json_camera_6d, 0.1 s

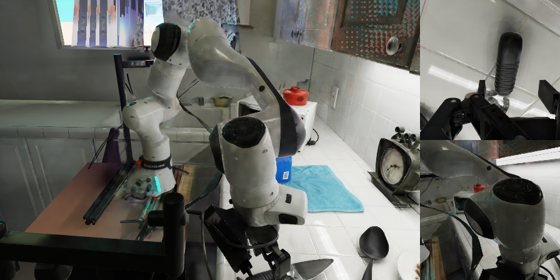R 128 272 584, 22 84 49, -45 -36 82, 65. Camera 741, 0 -92 -39
{"arm": {"position": [0.128, 0.272, 0.584], "rotation": [-0.866, 0.402, -0.297, -0.447, -0.358, 0.820], "gripper": 0.065}}

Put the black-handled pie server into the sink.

{"arm": {"position": [0.137, 0.299, 0.599], "rotation": [-0.886, 0.388, -0.254, -0.400, -0.359, 0.843], "gripper": 0.060}}
